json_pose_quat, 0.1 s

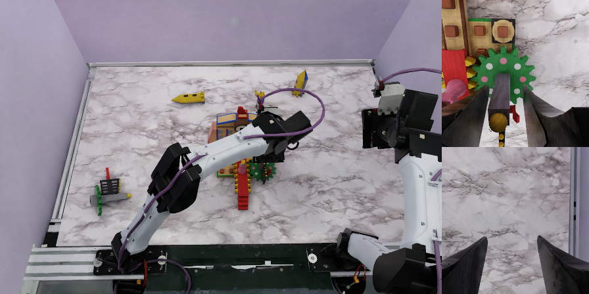R 280 -375 224, 70 -12 -70, 1 -99 17, 56. L 283 -91 97, 49 -1 -87, 1 -100 2, 37. Camera -166 52 944, 50 -1 -87, -1 -100 0
{"right": {"position": [0.280, -0.375, 0.224], "rotation": [0.078, 0.922, 0.037, 0.377], "gripper": 0.056}, "left": {"position": [0.283, -0.091, 0.097], "rotation": [0.009, 0.967, 0.006, 0.253], "gripper": 0.037}}

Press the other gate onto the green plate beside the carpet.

{"left": {"position": [0.259, -0.091, 0.107], "rotation": [0.018, 0.967, -0.035, 0.252], "gripper": 0.077}}
